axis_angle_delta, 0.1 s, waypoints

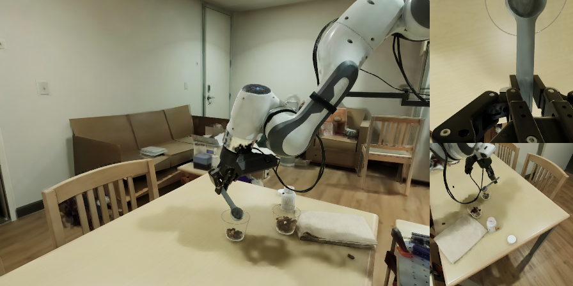R 624 107 132, 37 -12 -92, 33 94 1, 21. Camera 226 758 471, 53 -81 -24, -84 -55 0

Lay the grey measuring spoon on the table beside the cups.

position: 0.0 0.0 1.2; rotation: 0.24 0.96 0.13 9.7; gripper: 0.1
